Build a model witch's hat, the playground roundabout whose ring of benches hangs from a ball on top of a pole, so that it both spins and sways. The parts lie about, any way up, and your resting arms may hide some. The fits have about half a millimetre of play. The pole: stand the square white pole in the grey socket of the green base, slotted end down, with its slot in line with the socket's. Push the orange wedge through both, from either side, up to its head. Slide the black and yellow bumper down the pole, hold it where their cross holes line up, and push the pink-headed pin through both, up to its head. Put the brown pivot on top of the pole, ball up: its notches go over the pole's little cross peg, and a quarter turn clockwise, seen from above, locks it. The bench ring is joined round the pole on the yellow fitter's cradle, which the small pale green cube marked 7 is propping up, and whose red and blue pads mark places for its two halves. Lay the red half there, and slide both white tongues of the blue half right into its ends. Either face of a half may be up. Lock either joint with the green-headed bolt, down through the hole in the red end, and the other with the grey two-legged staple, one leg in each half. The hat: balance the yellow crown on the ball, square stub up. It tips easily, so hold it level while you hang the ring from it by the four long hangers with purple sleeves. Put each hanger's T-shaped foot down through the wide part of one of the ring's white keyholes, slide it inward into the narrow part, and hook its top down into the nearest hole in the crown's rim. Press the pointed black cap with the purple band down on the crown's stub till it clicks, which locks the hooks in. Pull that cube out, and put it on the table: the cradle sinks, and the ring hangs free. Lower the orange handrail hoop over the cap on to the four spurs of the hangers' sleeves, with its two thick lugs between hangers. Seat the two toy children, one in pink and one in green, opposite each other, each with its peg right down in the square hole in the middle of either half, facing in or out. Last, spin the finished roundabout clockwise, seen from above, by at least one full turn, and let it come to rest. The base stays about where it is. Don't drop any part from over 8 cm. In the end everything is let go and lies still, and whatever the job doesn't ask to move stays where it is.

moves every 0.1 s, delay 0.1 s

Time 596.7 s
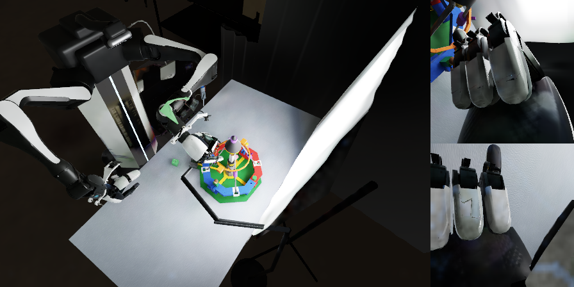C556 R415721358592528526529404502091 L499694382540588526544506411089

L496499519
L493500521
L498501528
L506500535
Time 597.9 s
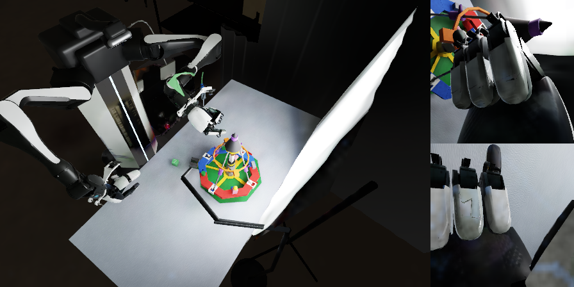C556 R415721358592528526529404502091 L503691413540588526544506410089

L493489530
L490488530
L493491526
L494493521
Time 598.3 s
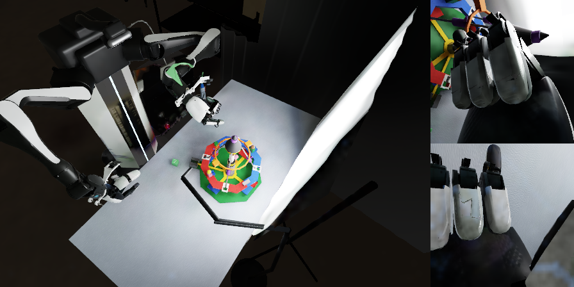C556 R415721358592528526529404502091 L500687423540588526544506410089

L494494517
L494494514
L495495512
L496496510
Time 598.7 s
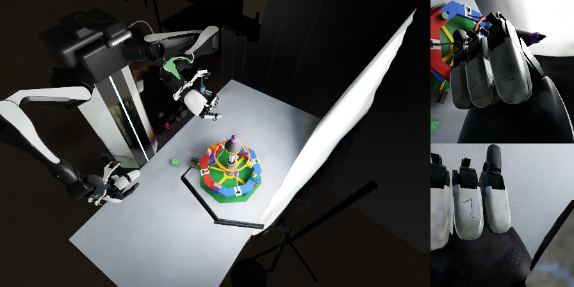C556 R415721358592528526529404502091 L498685429540588526544506410089

L497497509
L497497508
L497497508
L497497507
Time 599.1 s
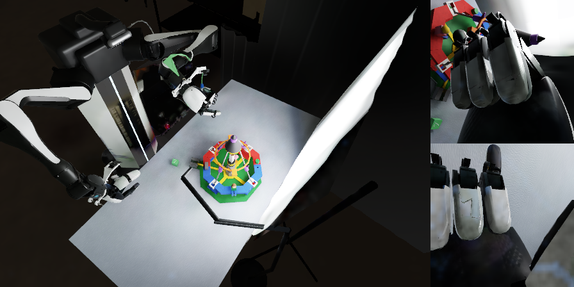C556 R415721358592528526529404502091 L497684432540588526544506410089

L498499505
L499500503
hold
hold
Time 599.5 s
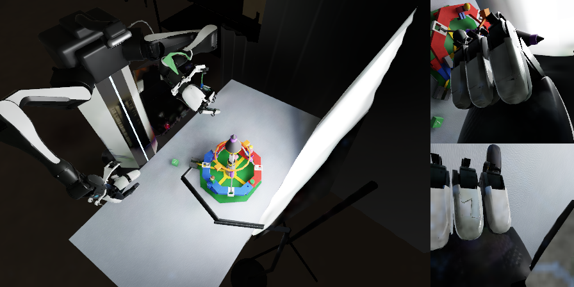C556 R415721358592528526529404502091 L497683433540588526544506410089

hold
hold
hold
hold
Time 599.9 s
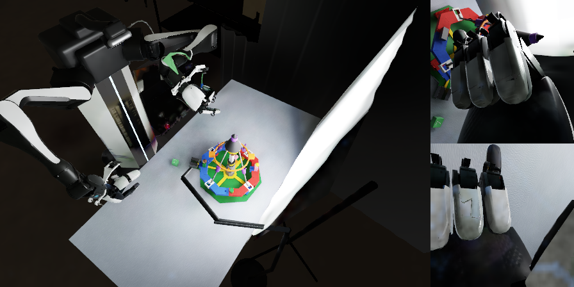C556 R415721358592528526529404502091 L497683433540588526544506410089

hold
hold
hold
hold
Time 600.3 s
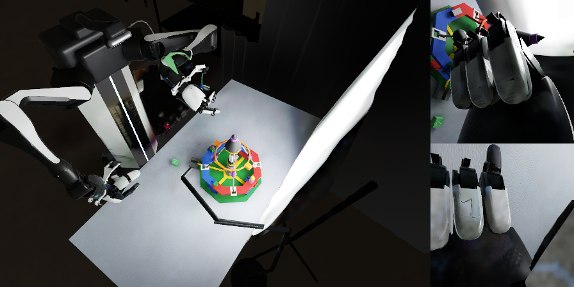C556 R415721358592528526529404502091 L497683433540588526544506411089

hold
hold
hold
hold
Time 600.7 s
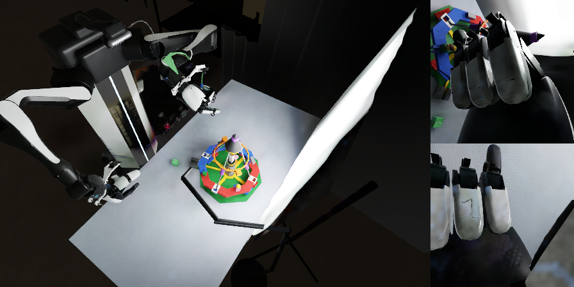C556 R415721358592528526529404502091 L497683433540588526544506411089

hold
hold
hold
hold
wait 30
done
